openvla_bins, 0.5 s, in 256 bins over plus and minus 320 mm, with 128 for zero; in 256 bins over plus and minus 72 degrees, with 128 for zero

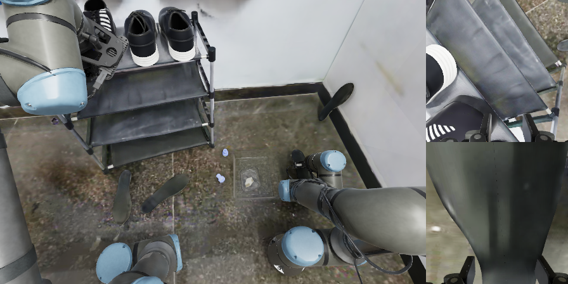R 432 114 1069, 3 18 98, -100 9 2, 66. L -285 -187 556, -18 5 98, -41 91 -12, 35. Camera 1007, -1 -57 -82

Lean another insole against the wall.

137 112 119 121 134 98 161 128 128 128 128 128 128 102
